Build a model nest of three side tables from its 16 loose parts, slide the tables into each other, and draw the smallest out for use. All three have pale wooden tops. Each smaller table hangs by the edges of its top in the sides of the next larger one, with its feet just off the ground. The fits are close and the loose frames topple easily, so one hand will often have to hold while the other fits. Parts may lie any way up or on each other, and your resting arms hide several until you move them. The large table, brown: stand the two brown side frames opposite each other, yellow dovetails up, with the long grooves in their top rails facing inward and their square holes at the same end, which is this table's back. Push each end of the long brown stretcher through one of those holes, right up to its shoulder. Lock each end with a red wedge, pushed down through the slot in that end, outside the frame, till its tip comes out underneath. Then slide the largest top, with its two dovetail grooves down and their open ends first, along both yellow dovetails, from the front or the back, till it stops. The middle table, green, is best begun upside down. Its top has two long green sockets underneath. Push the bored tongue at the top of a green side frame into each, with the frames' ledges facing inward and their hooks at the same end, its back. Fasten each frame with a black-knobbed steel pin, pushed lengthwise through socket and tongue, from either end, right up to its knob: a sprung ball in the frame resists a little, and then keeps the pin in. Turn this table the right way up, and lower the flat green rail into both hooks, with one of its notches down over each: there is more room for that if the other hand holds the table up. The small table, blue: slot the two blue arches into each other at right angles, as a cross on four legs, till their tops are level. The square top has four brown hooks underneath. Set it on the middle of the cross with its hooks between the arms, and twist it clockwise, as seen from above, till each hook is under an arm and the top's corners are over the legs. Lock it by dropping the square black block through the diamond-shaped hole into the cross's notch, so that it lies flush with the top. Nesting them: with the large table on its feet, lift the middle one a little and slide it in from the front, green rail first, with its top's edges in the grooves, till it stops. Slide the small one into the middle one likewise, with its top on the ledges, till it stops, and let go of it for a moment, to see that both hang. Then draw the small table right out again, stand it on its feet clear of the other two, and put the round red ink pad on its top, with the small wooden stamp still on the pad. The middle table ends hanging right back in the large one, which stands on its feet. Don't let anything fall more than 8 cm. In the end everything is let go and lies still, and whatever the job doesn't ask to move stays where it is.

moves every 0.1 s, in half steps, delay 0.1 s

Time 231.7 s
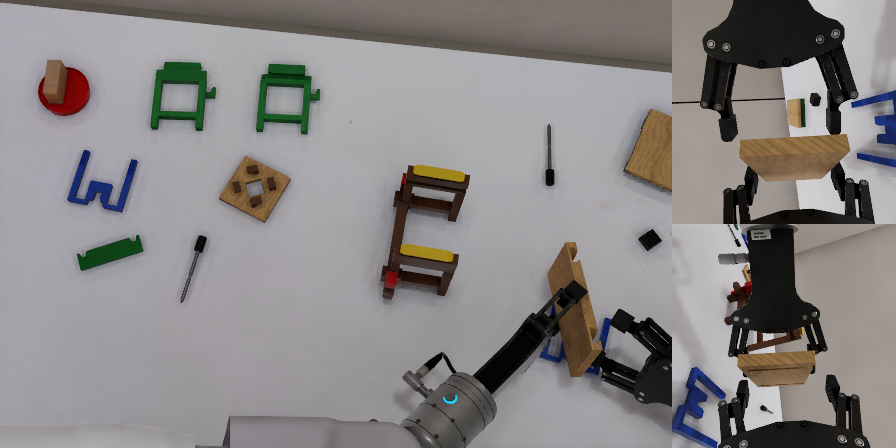C571 R564723298419508559509404525071e619662207 L557727307571523567490597477066e429694259

R501480506476500503500 L493488505501502506490
R487486522462500505500 L483476508502504512490
R465490537450498507500 L466442519507506523490
R454496548440500506500 L455426524509510535490
R440496552437498508500 L440406536512514545490
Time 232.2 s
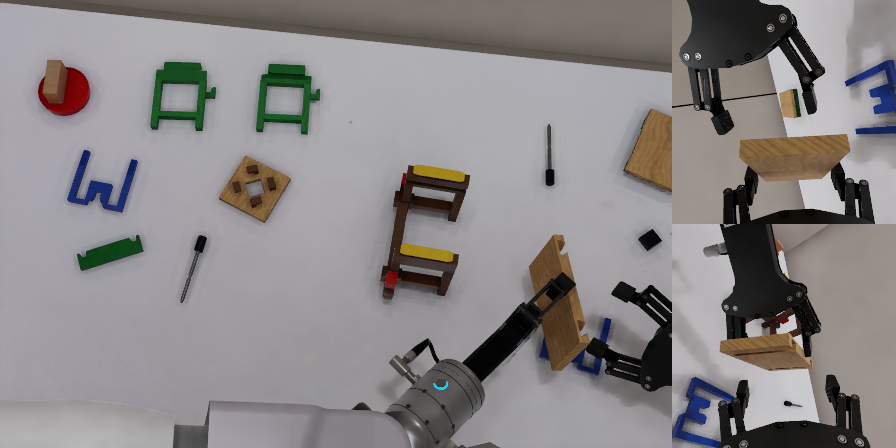C571 R563720303420524554513418556071e620656207 L551722309568534565475594477066e425684263

R441496554433498509500 L427402542515518554490
R441496556432498507500 L419412547518520560490
R447498557434498505500 L416428550518518562490
R451500555440498506500e459510584 L414454550516518562490
R453502555444500505500e451518583 L414470550516518562490
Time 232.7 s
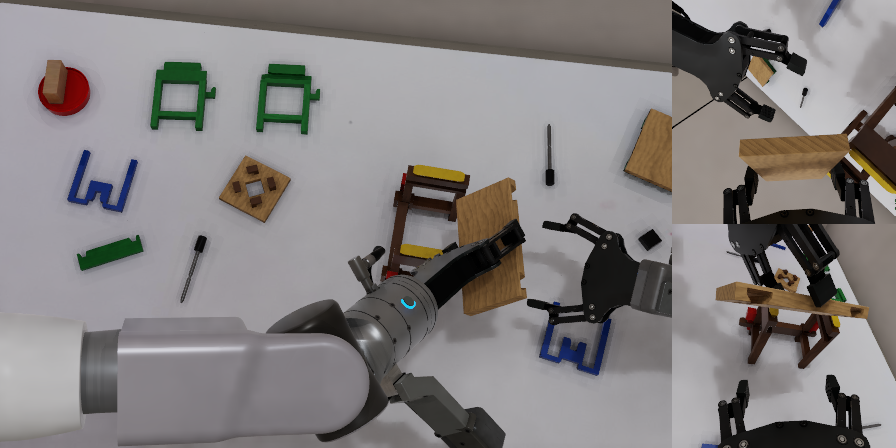C571 R547720317416545531517469593071e614653224 L531706319553561559428569494066e416651271

R459504544456502504500 L412496552514516563490
R466506535468500502500 L414512552514516561490e510458501
R481506523482502502500 L421536545514516559490e519478506
R486506514494502501500 L431550539511514553490
R497508504 L453552526508510541490
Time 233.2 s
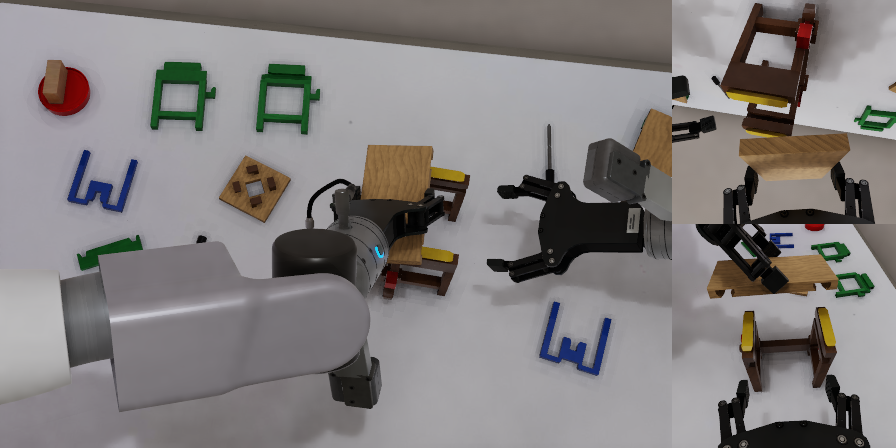C571 R538720325415550516518499598071e605656239 L509710330523575561403519514066e418638271

R498504502 L470544520506508529490
L491528507502506516490
L500514502501500508490
L504504499
hold
